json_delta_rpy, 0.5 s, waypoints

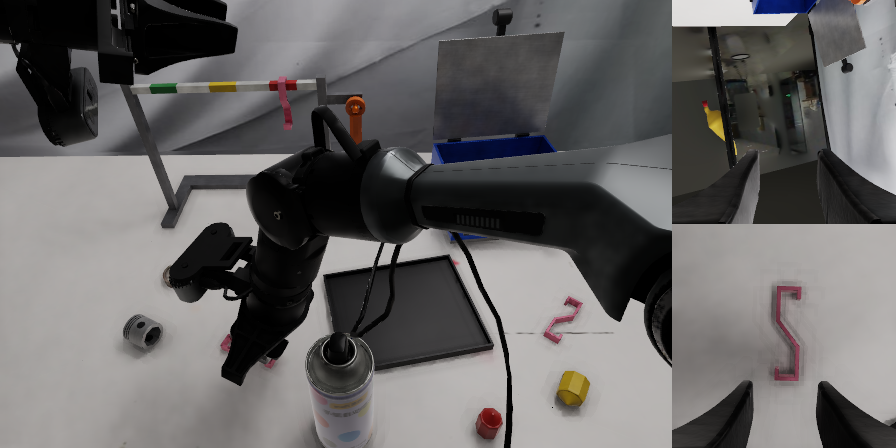R 292 86 59, 10 24 -96, 93 -38 0, 35. L 379 95 360, 35 -88 -30, 93 33 14, 33. Camera 16 -12 480, 73 4 -68, 1 -100 -5

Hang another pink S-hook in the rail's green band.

{"right": {"position": {"x": 2.6, "y": 1.7, "z": -19.4}, "rotation": {"roll": 0.3, "pitch": 0.3, "yaw": -0.3}}, "left": {"rotation": {"roll": 0.0, "pitch": -0.1, "yaw": 0.1}, "grip": 0.34}}
